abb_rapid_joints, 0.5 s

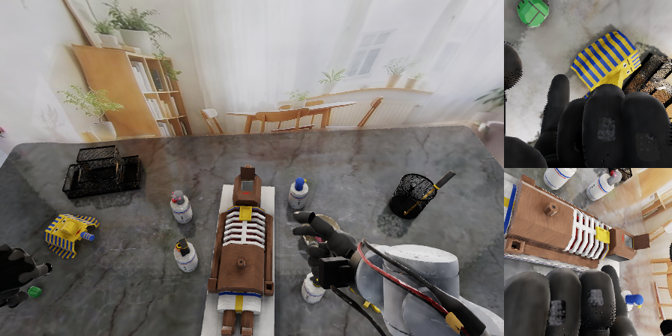R joints -100 -49 70 -135 82 45 -56, 373 -96 213, 67 74 -1, -15 14 98, 58, tips -34 -114 220, -17 -182 209, -6 -114 116, 1 -118 100, 4 -112 83. L joints 124 -42 -112 -90 98 -34 26, 338 465 64, 0 0 -100, 96 -29 0, 36, tips -19 145 197, -10 183 190, -14 134 98, -5 130 90, 3 129 80. Camera 98 -12 714, 66 -1 -75, -1 -100 0
T_ROB_R: MoveAbsJ [-99.7,-48.5,70.3,-135.3,81.8,44.9,-56.3], vmax, fine, tool0;
T_ROB_R: g_MoveTo 58.2;
T_ROB_R: Set_thumb [-34.4,-113.7,220.2];
T_ROB_R: Set_index [-17.1,-182.1,208.7];
T_ROB_R: Set_middle [-5.7,-114.2,116.1];
T_ROB_R: Set_ring [1.1,-117.6,99.7];
T_ROB_R: Set_little [3.9,-112.4,82.8];
T_ROB_L: MoveAbsJ [123.9,-41.8,-111.8,-89.7,97.9,-33.5,26.3], vmax, fine, tool0;
T_ROB_L: g_MoveTo 35.8;
T_ROB_L: Set_thumb [-19.5,145.4,196.7];
T_ROB_L: Set_index [-9.7,182.6,189.6];
T_ROB_L: Set_middle [-13.6,134.3,98.0];
T_ROB_L: Set_ring [-4.9,129.9,90.5];
T_ROB_L: Set_little [3.2,128.5,80.4];

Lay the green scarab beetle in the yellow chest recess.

T_ROB_R: g_MoveTo 59.7;
T_ROB_R: Set_thumb [-33.9,-114.0,220.2];
T_ROB_R: Set_index [-16.8,-181.8,208.6];
T_ROB_R: Set_middle [-5.8,-114.2,115.9];
T_ROB_L: MoveAbsJ [121.6,-40.8,-109.2,-84.8,99.4,-32.2,29.8], vmax, fine, tool0;
T_ROB_L: g_MoveTo 38.0;
T_ROB_L: Set_thumb [-19.1,145.7,196.6];
T_ROB_L: Set_index [-9.5,182.2,189.5];
T_ROB_L: Set_middle [-13.5,134.3,98.2];
T_ROB_L: Set_little [3.1,128.6,80.3];
